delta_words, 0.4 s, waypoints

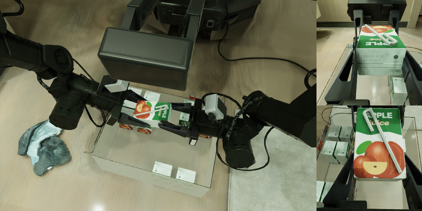R -32 522 290, 89 42 -17, -19 -1 -98, 51. L 18 515 281, -98 -6 18, 18 -1 98, 50. Camera 768, 0 86 52, 100 0 0

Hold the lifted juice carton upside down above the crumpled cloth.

R left 8 down 1 away 2 tipaway 0 close 16 L right 1 near 2 tipaway 0 open 30
